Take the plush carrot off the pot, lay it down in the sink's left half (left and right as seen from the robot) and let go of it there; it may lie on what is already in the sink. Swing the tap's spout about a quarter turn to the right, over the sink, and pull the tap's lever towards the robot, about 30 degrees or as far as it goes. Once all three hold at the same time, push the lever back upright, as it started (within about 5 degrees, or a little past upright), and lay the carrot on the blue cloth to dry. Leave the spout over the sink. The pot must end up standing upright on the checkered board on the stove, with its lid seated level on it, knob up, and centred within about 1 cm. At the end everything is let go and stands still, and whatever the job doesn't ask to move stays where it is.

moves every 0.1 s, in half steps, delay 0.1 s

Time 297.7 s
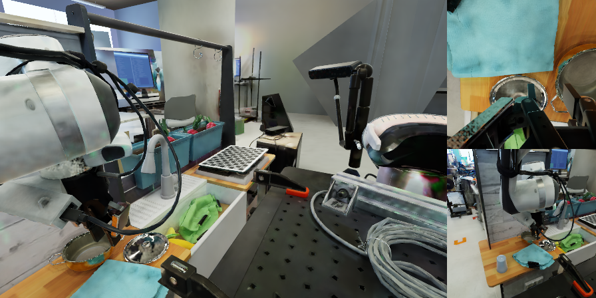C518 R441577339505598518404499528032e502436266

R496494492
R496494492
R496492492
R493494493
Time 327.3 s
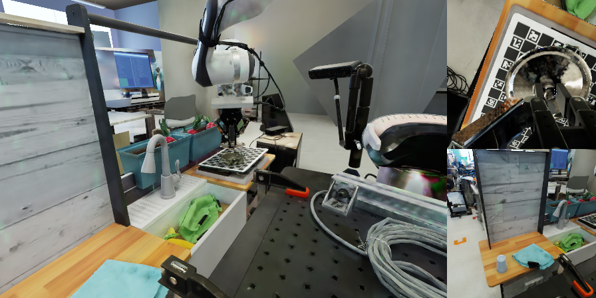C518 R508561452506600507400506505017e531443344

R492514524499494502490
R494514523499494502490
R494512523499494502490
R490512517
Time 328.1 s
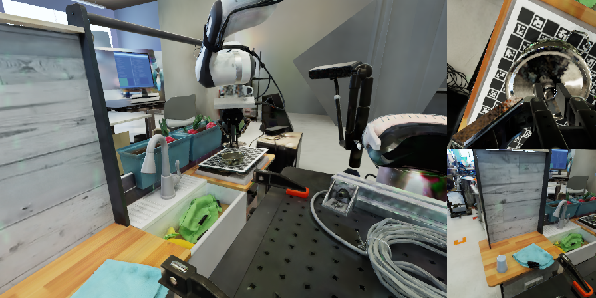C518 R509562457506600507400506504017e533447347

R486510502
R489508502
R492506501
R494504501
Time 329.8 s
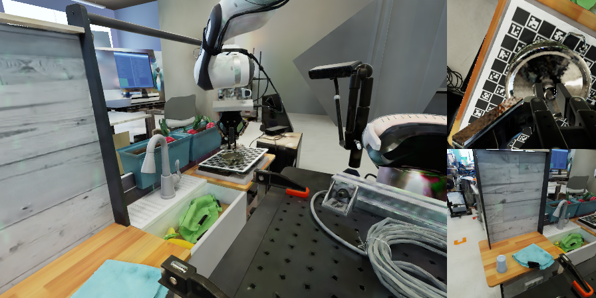C518 R507565457505600507400505502017e534450347

R500536507
R499534509
R497530510
R496524512
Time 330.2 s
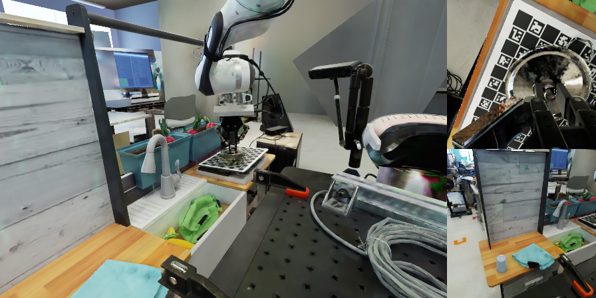C518 R508569456506600505400506501017e534453348

R496524512
R496524512
R497520510
R496518509
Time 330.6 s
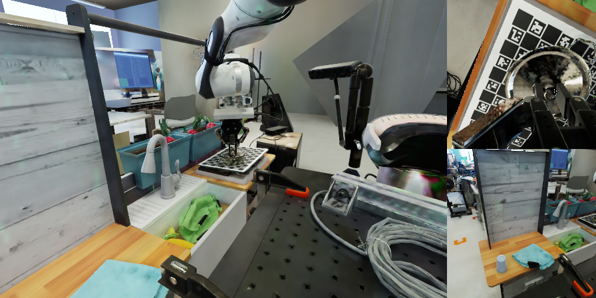C518 R508572456506600505400506501017e535455348

R496516509
R496512509
R496510509
R497508510506502499490
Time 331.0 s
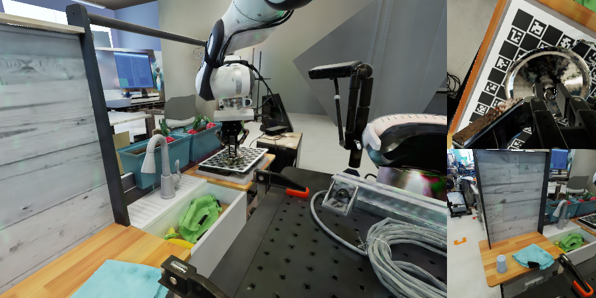C518 R508573456506600505400506501017e535456349

R497508510506502499490
R497508510506502499516
R499508509504502501516
R500506507504502501516
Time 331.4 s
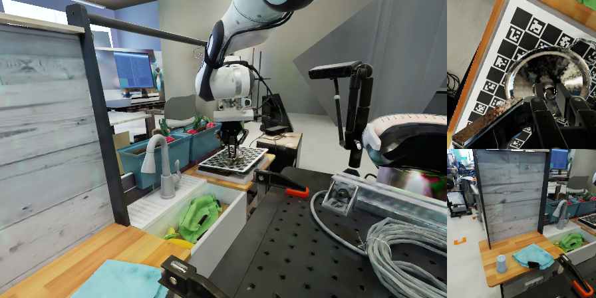C518 R508573457505600506400505501020e535457349

R501504506503502500508
hold
hold
hold
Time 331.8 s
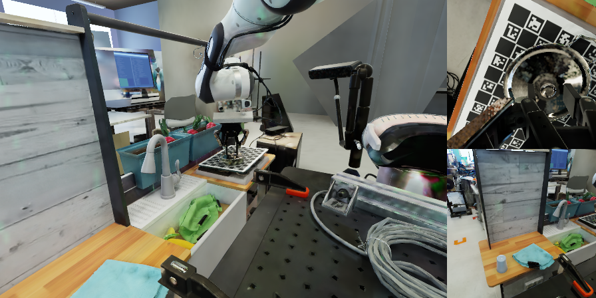C518 R507574457505600508400505502033e535458349

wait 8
R499474494
R497450493
R481416469500500503514
R469390441500500507514
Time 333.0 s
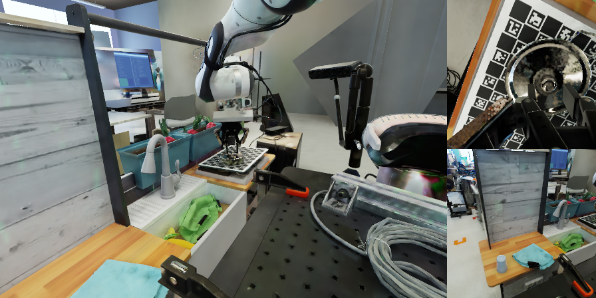C518 R507572459506599509400506502033e534456348

R461392415499500512512
R459406393498498513500
R462424381498496513500
R479450396496496512500
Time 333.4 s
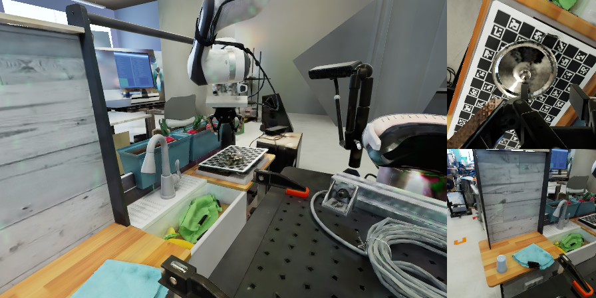C518 R500558454502599512400501503046e530442343

R480454394496496512500
R476454394498494513500
R468446391498494516500
R470452404498494513500
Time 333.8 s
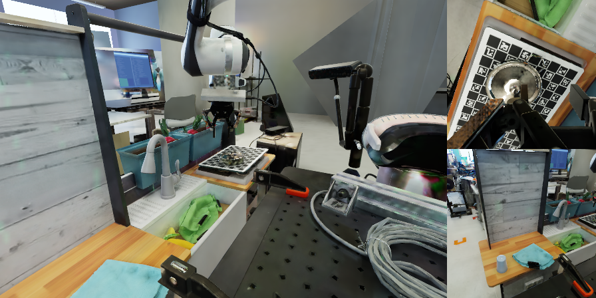C518 R496553444498599513400497503046e527430337

R468448401498494513500
R465448398498494516500
R460446392498492516500
R469454406498492513500
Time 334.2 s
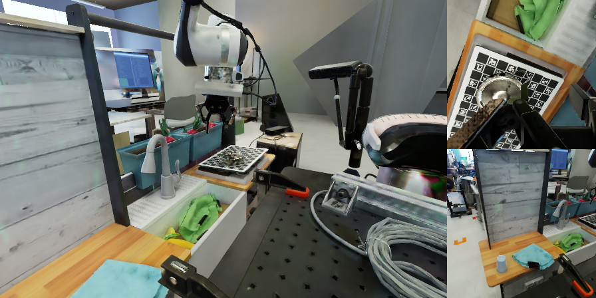C518 R491547435492599514400492502046e526421331

R465454405499492514500
R458454405499494514500
R451454398501492516500
R460462412501492513500
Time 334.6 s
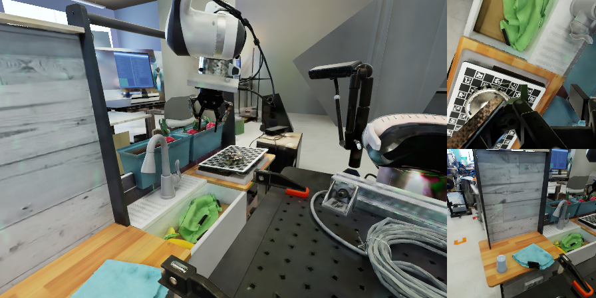C518 R484542426487598515401486501046e527413326

R457464409501492513500
R452466409501494513500
R445466406502494514500
R455470418502494511500
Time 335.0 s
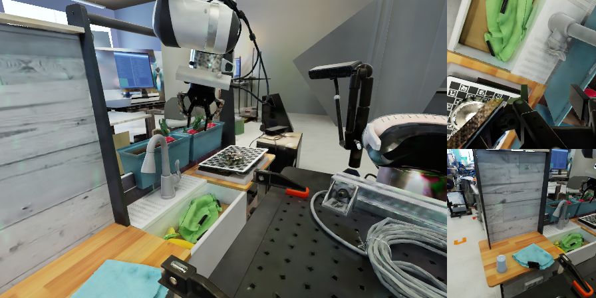C518 R476538417481597516402481500046e528408321

R451472418502494511500
R449472416501494513500
R440472412502494514500
R454474424502494511500
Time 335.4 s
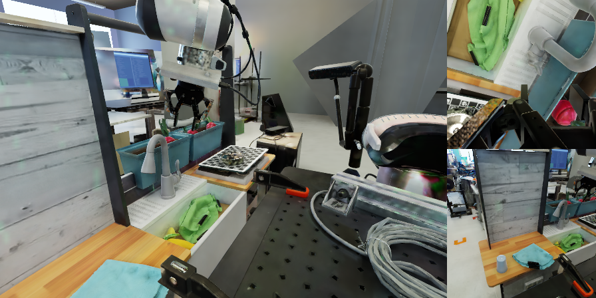C518 R468536409476596518403476499046e527405317

R451482425502494511500
R445490426502494511500
R444494430502494511500
R445518446501494508500
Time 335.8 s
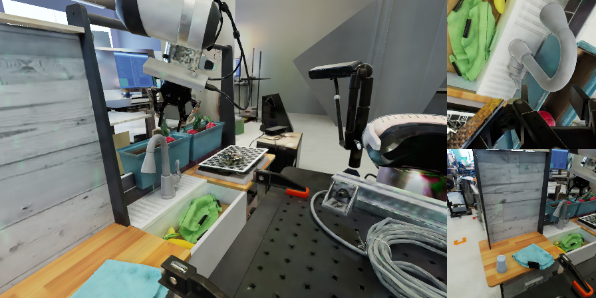C518 R459535401471594518404471498046e527404315

R448542462502494504500
R466542478502494501500
R473548493
R476548500
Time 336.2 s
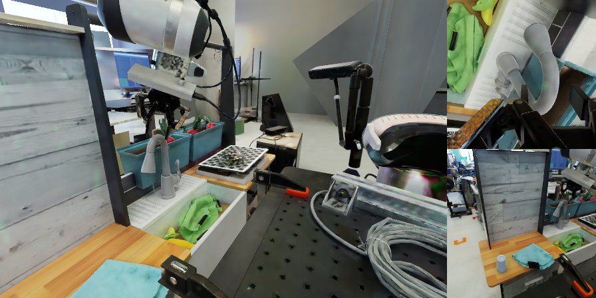C518 R453539396469593518405469497046e524407315

R490534500508480503500
R507520497514464505500
R523508499516452505489
R536496501518446503489
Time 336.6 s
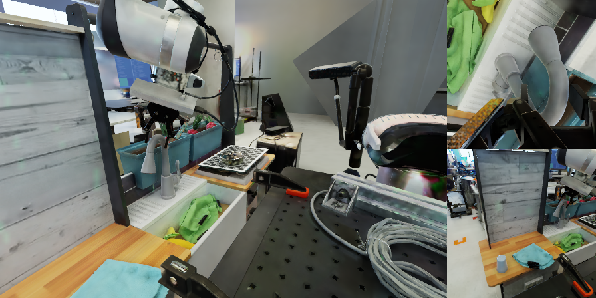C518 R452545397467593519406469488045e524411319

R543490502518444503491
R547486500520442502500
R544482500520442502500
R543478502520442502500
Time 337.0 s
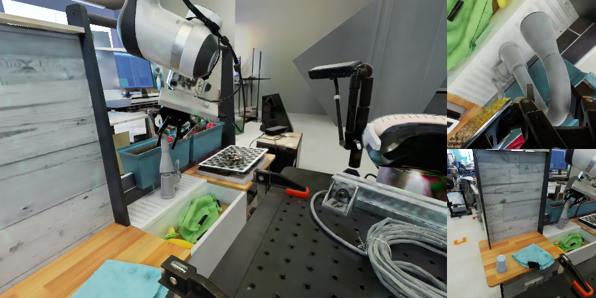C518 R457547400461590518412470463035e532411328

R538478505522442501500
R533478506522444501500
R522480501517454500500
R514484498516460499500
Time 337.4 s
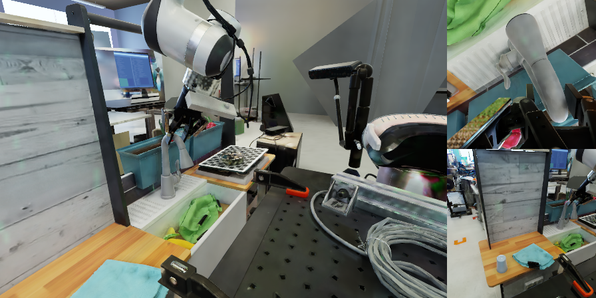C518 R463546404456588516425473440035e541411336

R508488496513462499500
R504490495512464501500
R501492491507470500500
R501492496507472500500
